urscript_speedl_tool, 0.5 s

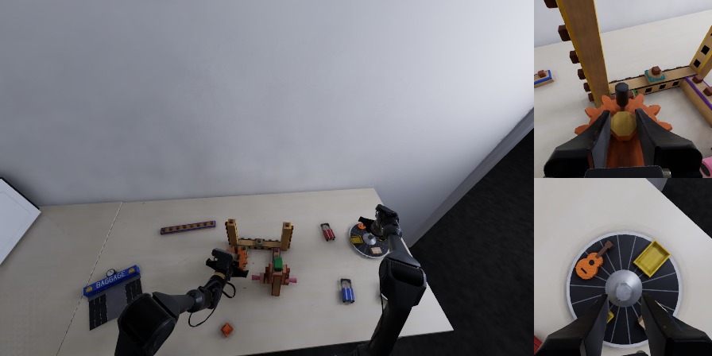R 502 886 522, 23 93 29, 78 1 -63, 34. L -111 879 400, 26 50 83, 96 -1 -29, 28. Camera 971, 2 72 69, 100 -2 0

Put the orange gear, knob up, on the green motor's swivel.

speedl(in_tool([0.000, 0.000, 0.000, 0.00, 0.00, 0.00]), a=5) # right
rq_move(167) # right
speedl(in_tool([-0.020, 0.004, 0.010, 0.00, 0.00, 0.00]), a=5) # left
rq_move(218) # left
